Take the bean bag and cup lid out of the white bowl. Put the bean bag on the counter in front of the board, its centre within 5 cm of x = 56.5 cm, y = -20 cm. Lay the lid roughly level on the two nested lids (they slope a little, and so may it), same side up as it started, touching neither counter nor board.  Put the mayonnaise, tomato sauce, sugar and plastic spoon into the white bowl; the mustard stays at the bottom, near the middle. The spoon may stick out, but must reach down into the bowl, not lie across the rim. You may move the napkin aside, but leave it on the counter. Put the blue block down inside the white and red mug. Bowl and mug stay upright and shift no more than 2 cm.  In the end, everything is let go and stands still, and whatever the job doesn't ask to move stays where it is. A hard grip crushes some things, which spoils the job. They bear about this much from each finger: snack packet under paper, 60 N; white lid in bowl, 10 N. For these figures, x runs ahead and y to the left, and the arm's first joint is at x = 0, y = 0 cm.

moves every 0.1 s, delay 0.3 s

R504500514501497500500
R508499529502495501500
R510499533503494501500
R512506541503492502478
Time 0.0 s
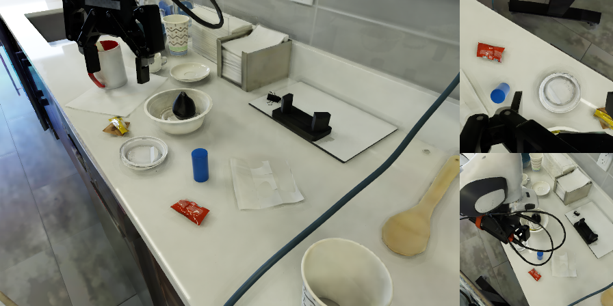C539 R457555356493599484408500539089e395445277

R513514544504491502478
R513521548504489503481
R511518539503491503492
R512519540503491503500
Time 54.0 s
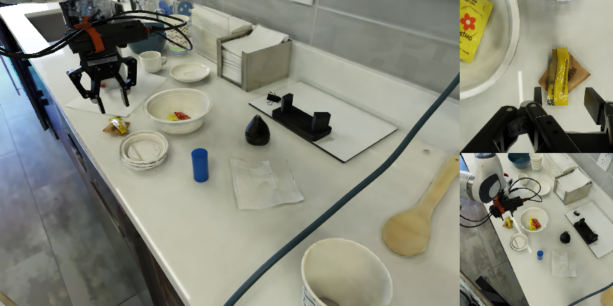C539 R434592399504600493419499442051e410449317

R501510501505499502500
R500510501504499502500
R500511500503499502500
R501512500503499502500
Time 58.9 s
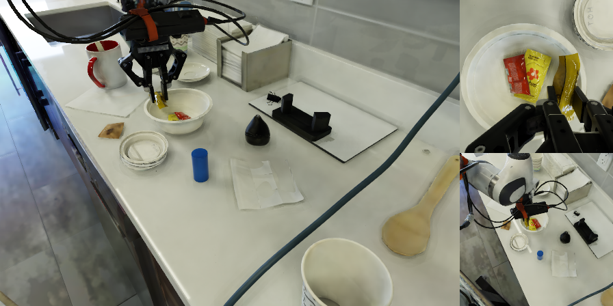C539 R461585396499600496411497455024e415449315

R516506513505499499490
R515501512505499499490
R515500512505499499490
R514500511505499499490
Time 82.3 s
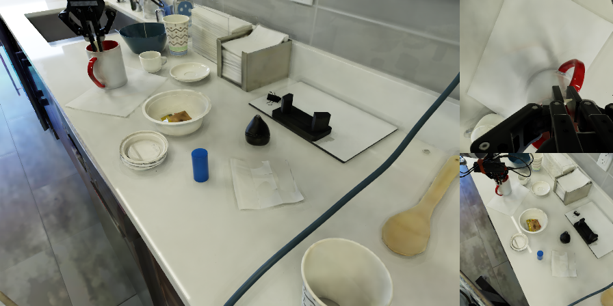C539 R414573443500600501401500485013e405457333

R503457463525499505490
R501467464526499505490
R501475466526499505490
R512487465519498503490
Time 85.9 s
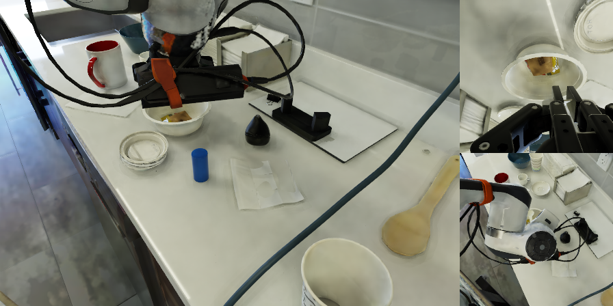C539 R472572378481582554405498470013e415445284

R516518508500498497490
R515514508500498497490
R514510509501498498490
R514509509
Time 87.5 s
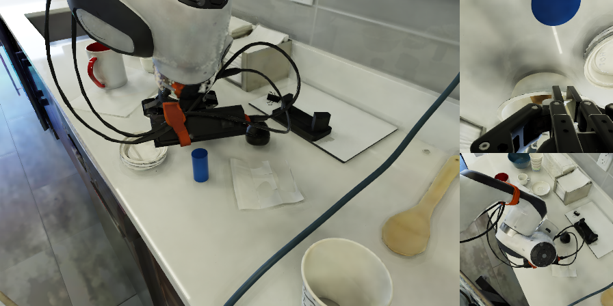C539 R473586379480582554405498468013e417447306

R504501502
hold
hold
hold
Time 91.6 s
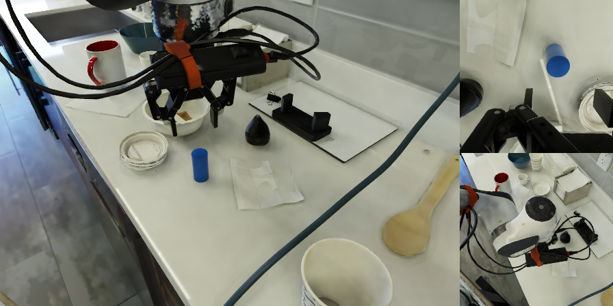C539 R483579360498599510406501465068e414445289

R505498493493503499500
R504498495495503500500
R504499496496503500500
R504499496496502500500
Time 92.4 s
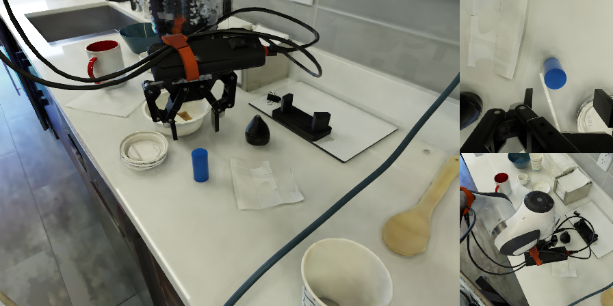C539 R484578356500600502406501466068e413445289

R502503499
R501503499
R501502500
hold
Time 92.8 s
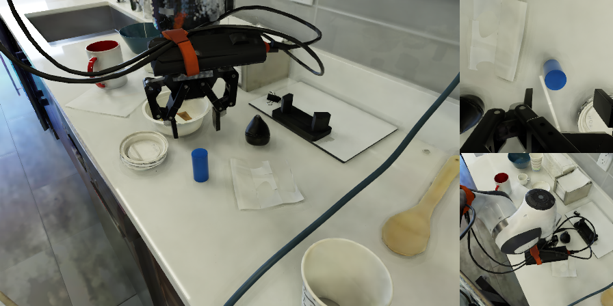C539 R484578356500600501405500468068e413445289

hold
hold
hold
hold
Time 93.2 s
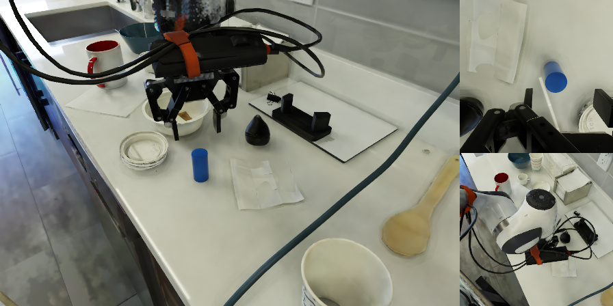C539 R485578356500600500405500468068e414445291

R500510501
R501518501
R501524502
R501526503
R500524503
R499519504
R499516504503498501500
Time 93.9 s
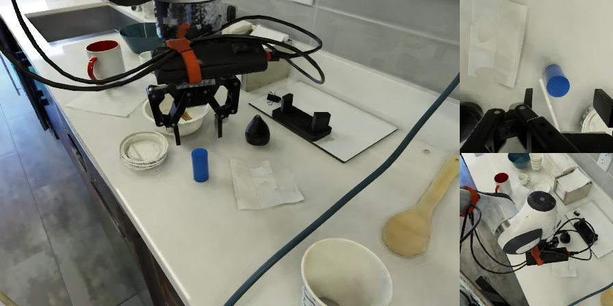C539 R485582355500600498405500469068e415445294

R498513504503498500500
R499512504503498500500
R498511504503498500500
R498510504503498500500
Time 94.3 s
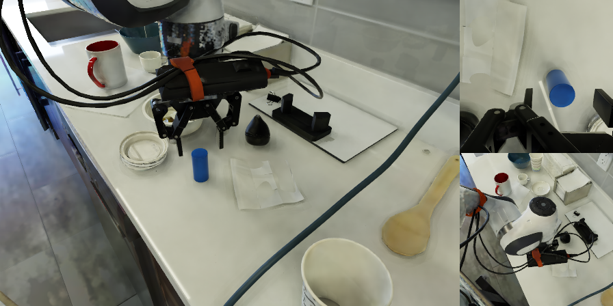C539 R486587355500600498405499469068e416446299

R498508503503498500500
R498506503
R498505503
R498504504
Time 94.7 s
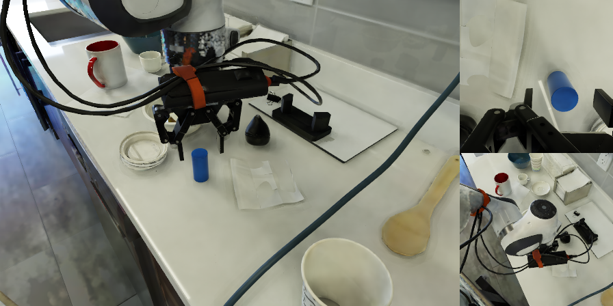C539 R486589355499600498405499469068e417447302

R498503504
R498502504
R498502504
R498502504502499500460
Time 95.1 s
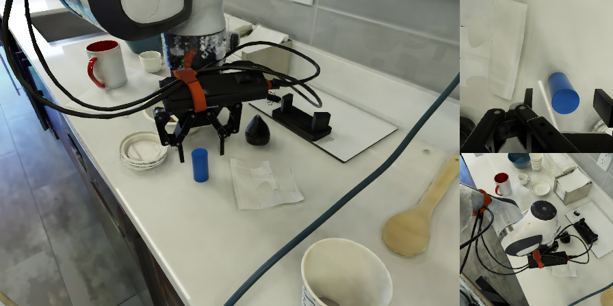C539 R486590355499600498405499469068e417447303

R498502502502499500460
R498502500501499500460
R499501499501500500460
R500500498500500500460
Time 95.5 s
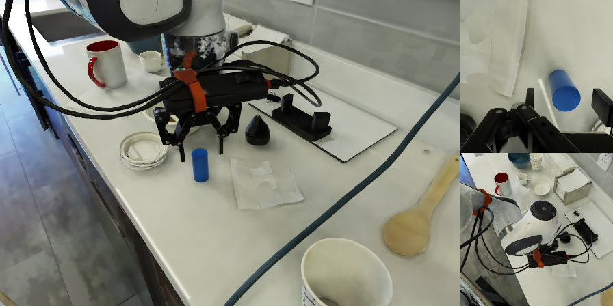C539 R486590356499600499405499468060e417447303

R500500499500500500465
R500499499500500500470
R500499499500500500470
R500499500500500500470
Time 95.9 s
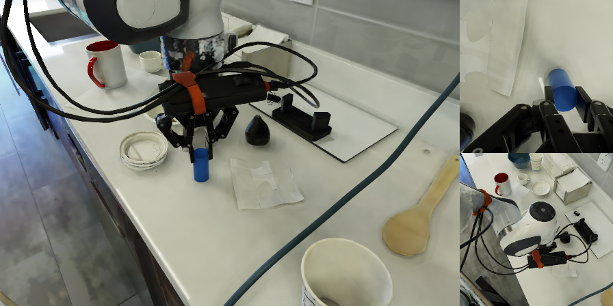C539 R485591356499600500405499468030e417447303

R499499500
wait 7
R493478508
R487457517
R478439529
R472427537
R470424540
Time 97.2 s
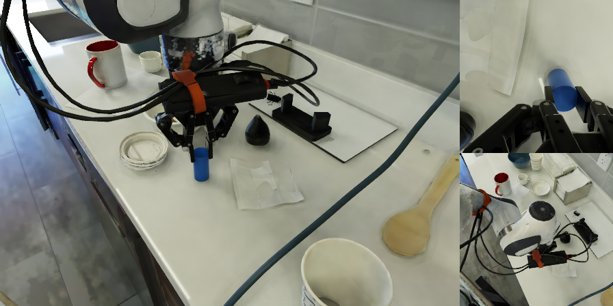C539 R485590357500600499406500467030e417447302

R470425539
R470430538
R470434539498503500490
R472450538498503499490
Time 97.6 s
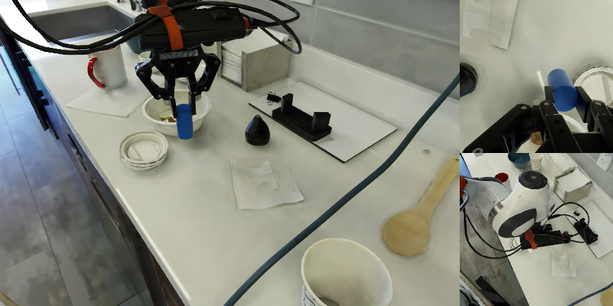C539 R478574367499600501406500466030e412445291

R474465538497502499490
R474477537497502500490
R481486528497503501490
R481493531497503501490
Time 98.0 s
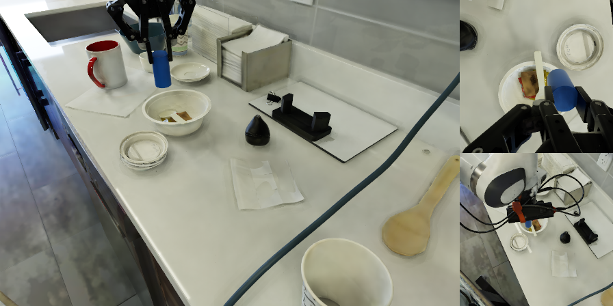C539 R467553381500600503406501466030e408444284

R479498534497503501490
R475500540496503501490
R479501536496503501490
R478501538496503501490
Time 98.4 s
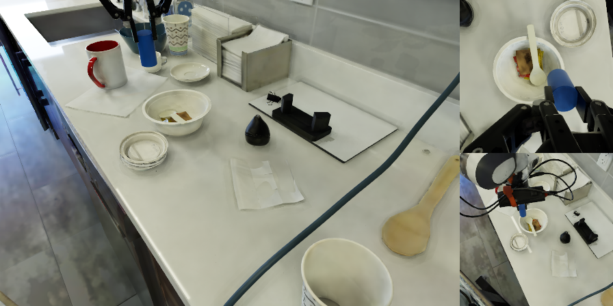C539 R460548389501600503406502465030e408444286

R478501539497503501490
R475501542497503501490
R479501536497503501490
R478502537497503502490
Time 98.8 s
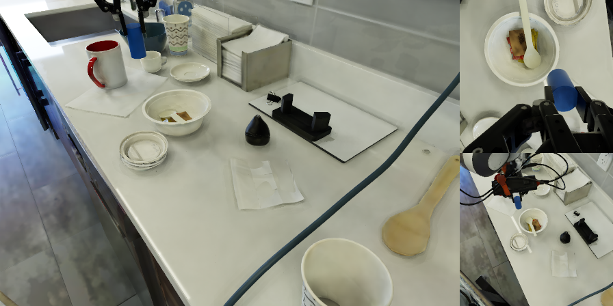C539 R453548399501600503406502465030e408444292

R476502539496503502490
R474502543496503502490
R477502537496503501490
R476504539497503501490
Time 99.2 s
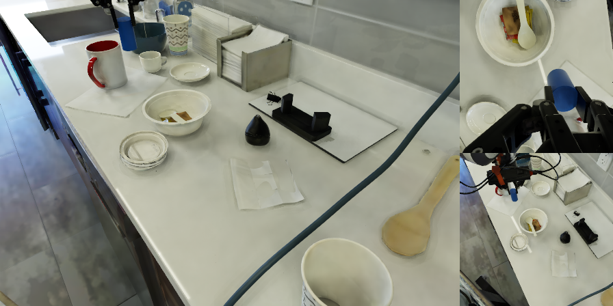C539 R446548408501600503406502465030e407445299

R475505540497503501490
R473505543497503502490
R477505537497502502490
R476508538496502502490
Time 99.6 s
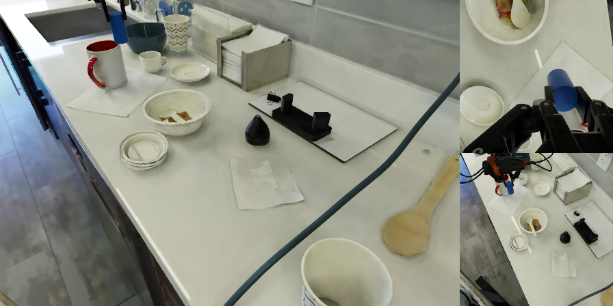C539 R439548418501600503406502466030e407446306

R475510539496503501490
R472512543496503501490
R475512537497503501490
R475515538497502502490
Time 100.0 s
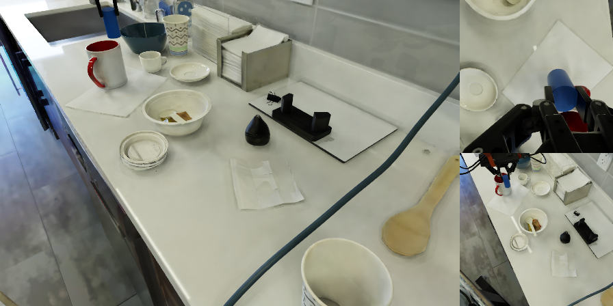C539 R432548428501600503406502465030e405448314

R474517538497503502490
R473518541497503502490
R476516536497503502490
R476521535497502502490
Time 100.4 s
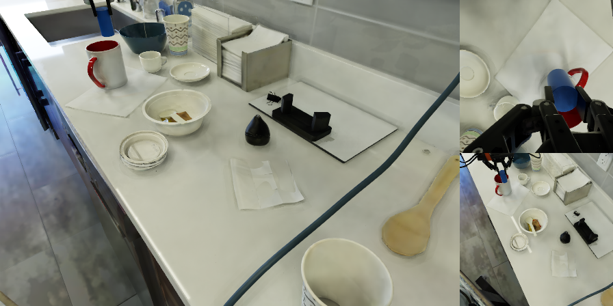C539 R425551438501600503406502465030e404451322

R476526535496502502490
R474531537496503502490
R480526529497503502490
R486528520497503502490
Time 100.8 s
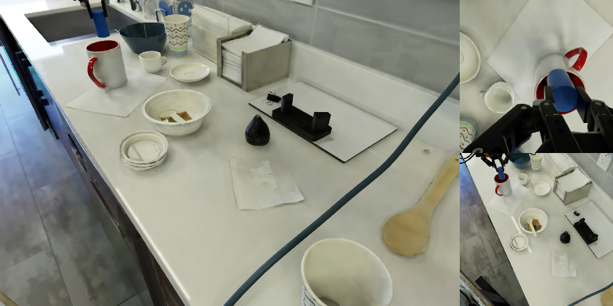C539 R418554447501600503406502465030e403455330

R493529512497503502490
R496532508498503502490
R496535508499503502490
R496538507499503502490
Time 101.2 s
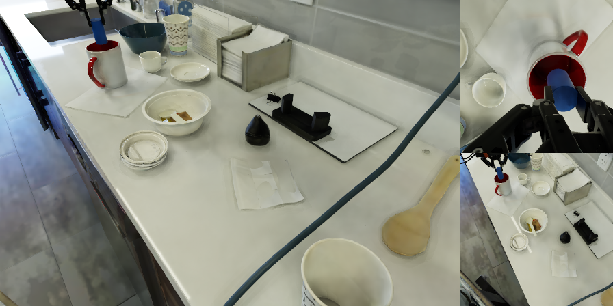C539 R413561453501600501406501465030e401460338

R496539506499503502490
R496532504499502502490
R496528503500502502490
R496524503500502502490
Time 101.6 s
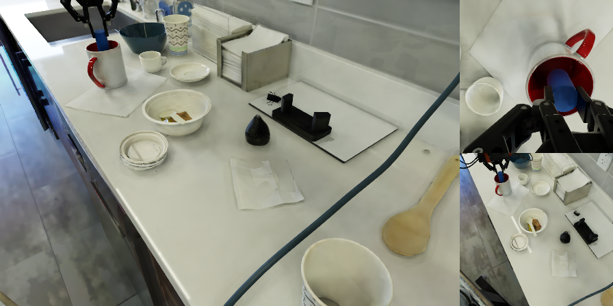C539 R413569454501600500406501466030e401463341

R496522502500502502490
R495521501500502502490
R495517501500502503490
R495517501499502503490
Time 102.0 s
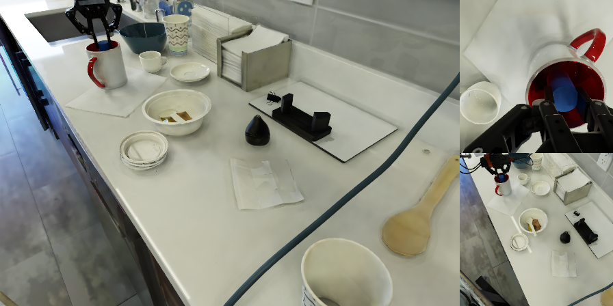C539 R414576455502600500406502466030e401465344

R495517501499502503490
R495518502499502502490
R496516502500502502490
R495515502500502502490
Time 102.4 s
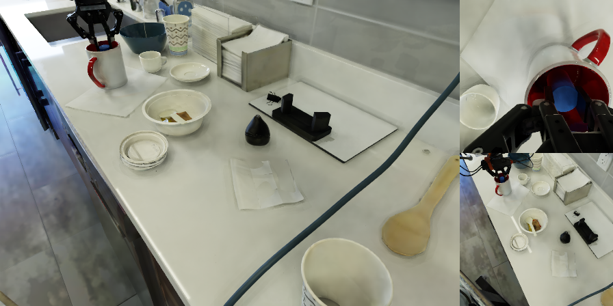C539 R414578455502600500406502466030e401466345

R495514502500502503490
R495512501499502503490
R495511501499502503490
R496510501499502503514
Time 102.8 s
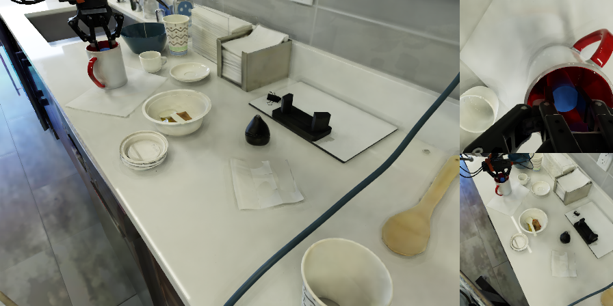C539 R414581455502600501406502466030e401467346

R496510501499502503509
R496509501499502502509
R497508502
R498506502
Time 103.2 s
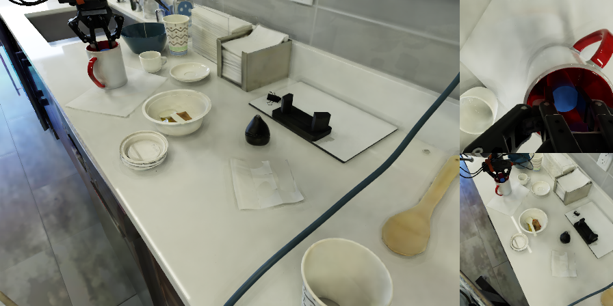C539 R413581455502600500406502466033e401467346

R499503503
R500500504
R500499503
R500498502
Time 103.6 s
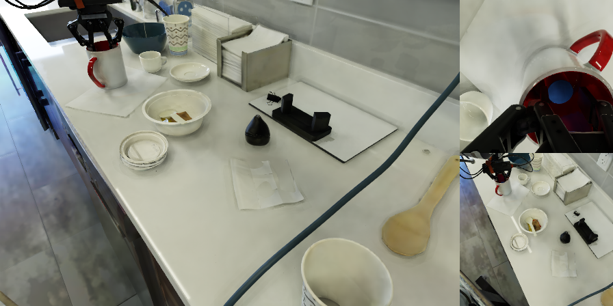C539 R412584455500600499406500467038e401468347

hold
hold
hold
hold
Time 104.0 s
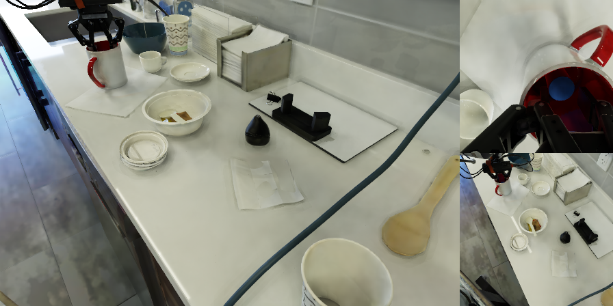C539 R412584456500600500405500468038e401468347

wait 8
R500485499
R500470499
R500448499
R501431498
R501443496
R502462495
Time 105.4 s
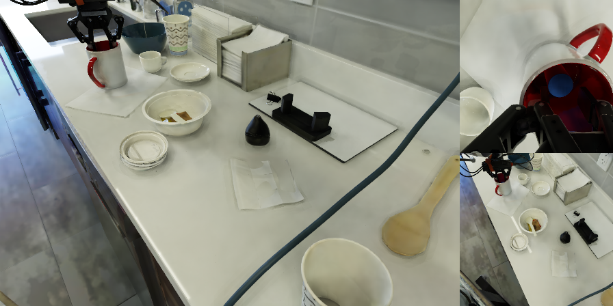C539 R412582456500600499405499468038e401468347

R503484494
R504498494
R504502495
R504501496
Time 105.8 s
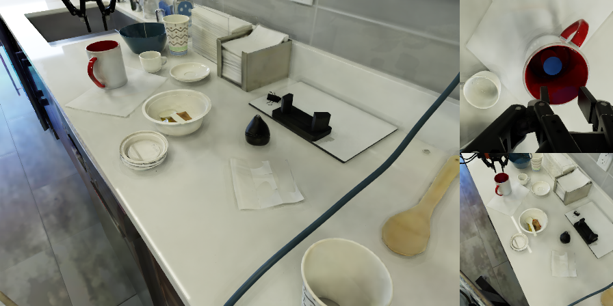C539 R412565457499600500405499468038e402464342

R503501496
R502500497
R501499498
R500498499
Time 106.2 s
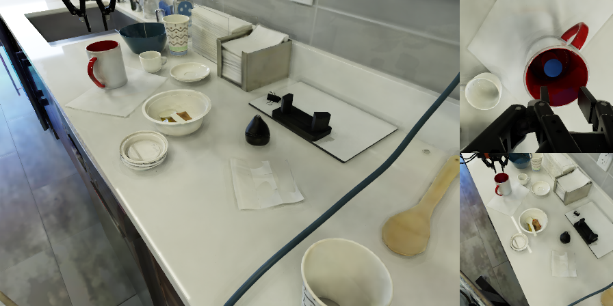C539 R412565456499600499405499467038e402463342

R499497500
R499497500
R499498500
R499498499
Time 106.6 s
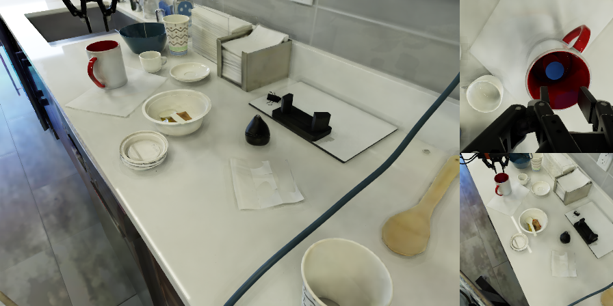C539 R413565456500600499405500468038e402463342

hold
hold
hold
hold
hold
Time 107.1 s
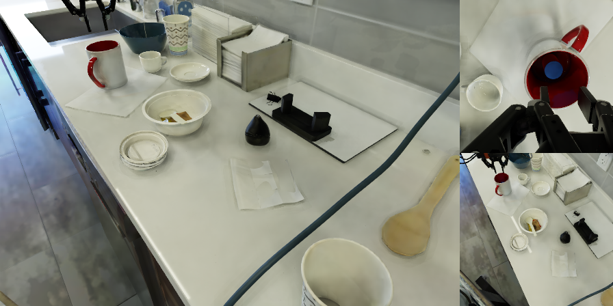C539 R412565455500600499405500467038e401463341

hold
hold
hold
hold
